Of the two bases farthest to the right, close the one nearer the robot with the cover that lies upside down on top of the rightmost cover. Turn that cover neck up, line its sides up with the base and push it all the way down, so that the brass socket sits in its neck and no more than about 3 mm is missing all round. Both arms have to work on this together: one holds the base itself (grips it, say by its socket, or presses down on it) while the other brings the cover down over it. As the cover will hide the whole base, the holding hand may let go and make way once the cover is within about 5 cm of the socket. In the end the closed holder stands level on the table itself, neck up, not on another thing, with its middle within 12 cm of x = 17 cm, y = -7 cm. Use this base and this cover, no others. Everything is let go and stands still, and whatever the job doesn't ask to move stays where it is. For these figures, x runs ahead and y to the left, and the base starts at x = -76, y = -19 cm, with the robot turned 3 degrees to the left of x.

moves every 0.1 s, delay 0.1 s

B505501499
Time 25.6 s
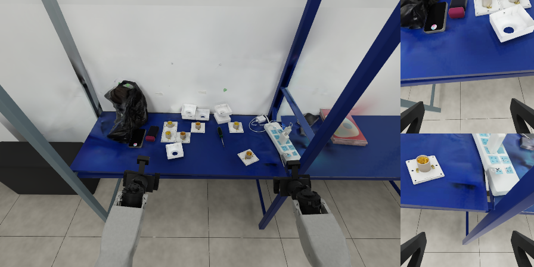C546 R595685360510560580599484499089e584656209 L446686365491561578598518498089e452656214 E500547

B510502500
B514502500
R499499500 B518503500
B519504500
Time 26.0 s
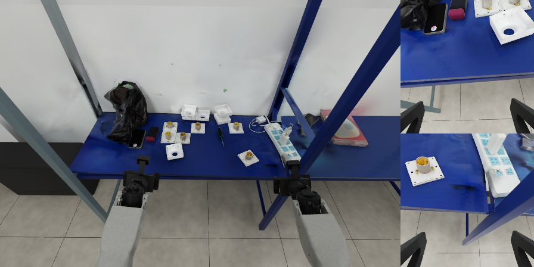C546 R595685361510560580599484499089e584656209 L446685365491561578598518498089e452656214 E500547

B519504500
B520504500
B520504500
B520504500
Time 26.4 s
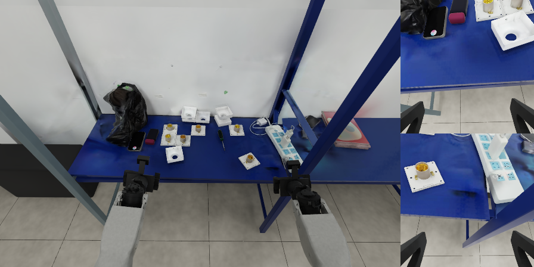C547 R587682360510560580599484499089e576653209 L438683365491561578598518497089e444653214 E500547

B520504500
B519504500
B519504500
B519505500
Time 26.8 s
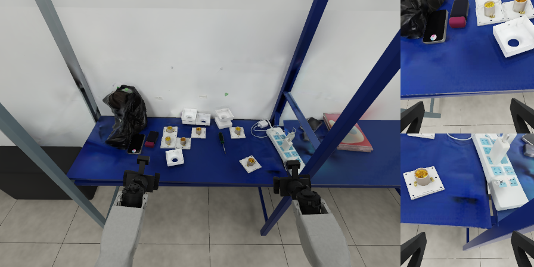C547 R591683364509560580599484500089e582654212 L441684366490561578598518499089e450654215 E500547

B519505500
B520505500
B520504500
B520504500
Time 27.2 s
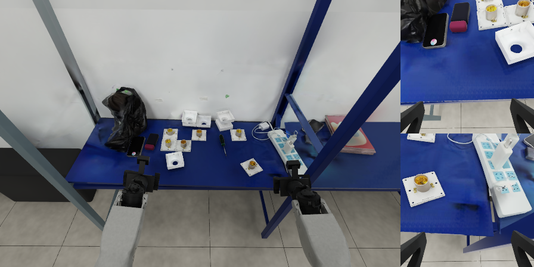C547 R593684358511560580599484499089e581655207 L443685363491561578598518497089e449655212 E500547

B520504500
B519504500
B519504500
B519504500
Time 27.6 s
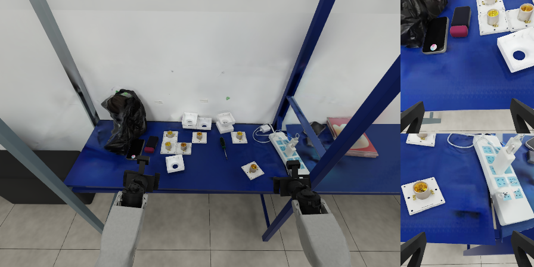C547 R591684361510560580599484499089e580655209 L442685365491561578598518498089e448655214 E500547

B519504500
B520504500
B520504500
B520505500
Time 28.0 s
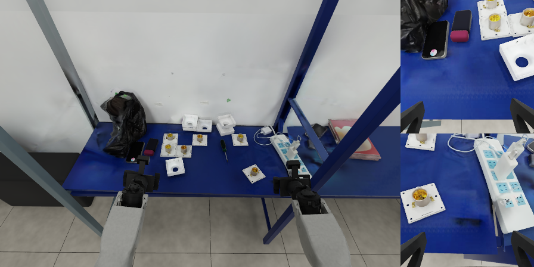C547 R593683360510560580599484499089e582654209 L443684364491561578598518498089e450654213 E500547

B520505500
B520505500
B520504500
B519504500
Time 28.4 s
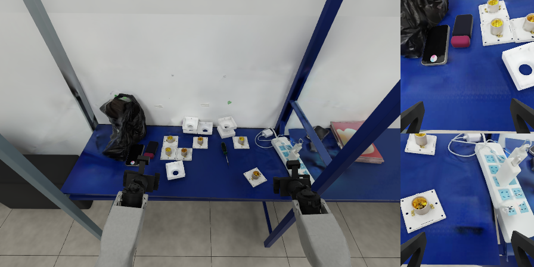C546 R593683362510560580599484499089e582654210 L443684366491561578598518498089e450654215 E500547

B519504500
B519504500
B519504500
B520504500
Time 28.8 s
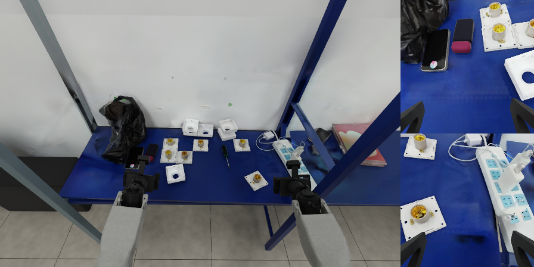C547 R596683356510560580599484499089e585654205 L446684360490561578598518498089e453654209 E500547

B520504500
B520504500
B520505500
B519505500
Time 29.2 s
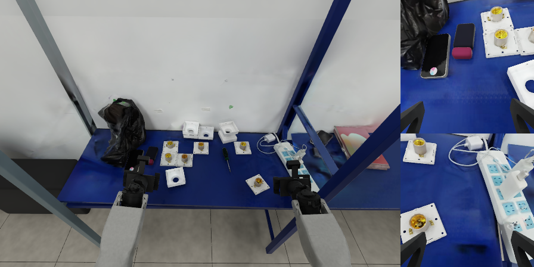C547 R585683363511560580599484498089e573654211 L436684368491561578598518497089e441654217 E500547

B519505500
B519504500
B519504500
B520504500
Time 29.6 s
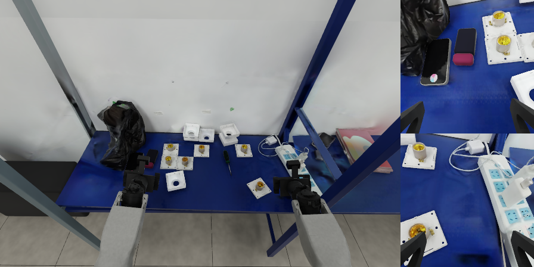C547 R594687358512560579599484497089e580658207 L445688365492561579598518496089e448658214 E500547

B520504500
B520504500
B520504500
B519504500
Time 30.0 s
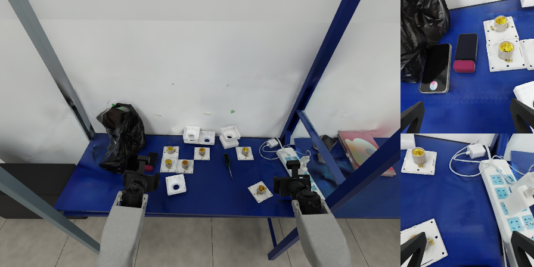C547 R591684362510560580599484499089e579655210 L441685366491561578598518497089e447655215 E500547

B519504500
B519504500
B519505500
B520505500
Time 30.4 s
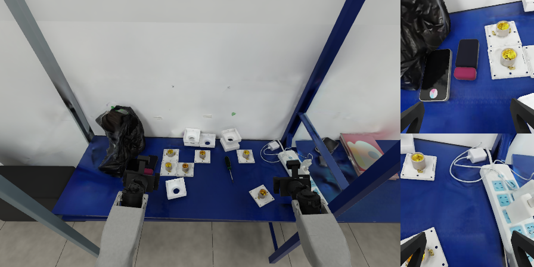C547 R592683360511560580599484498089e579654208 L443684366492561578598518496089e447654215 E500547

B520505500
B520504500
B520504500
B519504500
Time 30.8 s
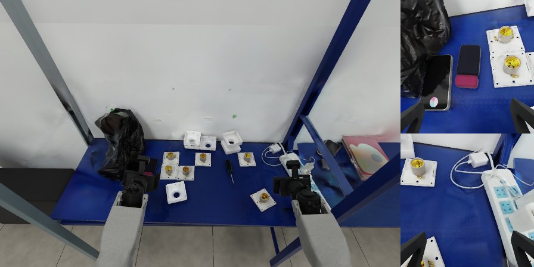C547 R593683360510560580599484500089e583654208 L444683363490561578598518498089e451654212 E500547

B519504500
B519504500
B515504500
B510503500
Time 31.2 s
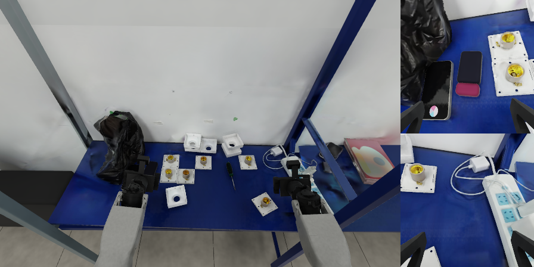C547 R593683361510560580599484499089e582654209 L443684365491561578598518498089e450654213 E500547

B505502500
hold
hold
hold
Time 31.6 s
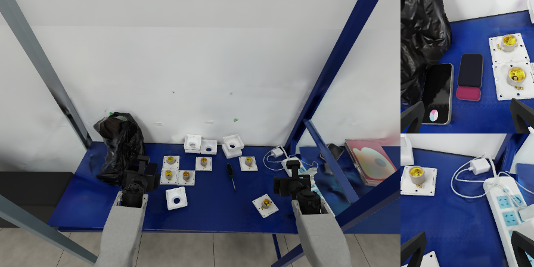C547 R593685361508560580599484502089e587656209 L443686362489561578598518500089e453656211 E500547

R492507490497493501495
R485514479494485503495
R486519471493482503491
R492521470493484502494
R498512482495491500500
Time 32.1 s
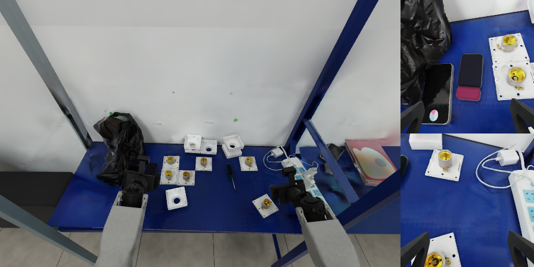C547 R586691354490565575597490522081e595655205 L443686362489561578598518500089e453656211 E500547

R494509485496491501494
R490508485496489502494
R490510484496489502500
R500507490498495500500
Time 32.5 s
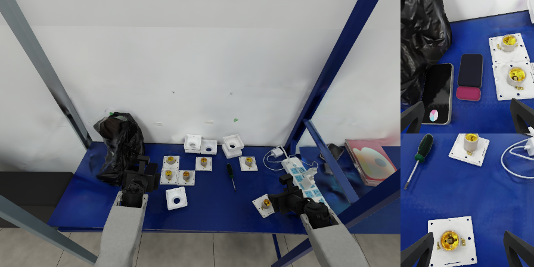C547 R582695347477569569593495537073e604652202 L443686362489561578598518500089e453656211 E500547

R499506492498496500495
R494506491498494501495
R493507490498494501500
R499506492498496500500
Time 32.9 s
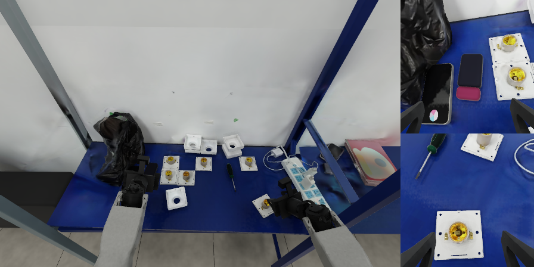C547 R580696344471570565590496544069e608651201 L443686362489561578598518500089e453656211 E500547

R499506493498496501500
R498505494498496501500
R498505494498496500500
R498504494498497500500
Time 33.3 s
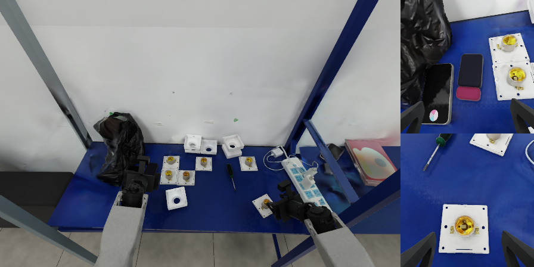C547 R579698342467571562587498549069e611650201 L443686362489561578598518500089e453656211 E500547

R499503496
R500502498
R500502499
R500502499
hold
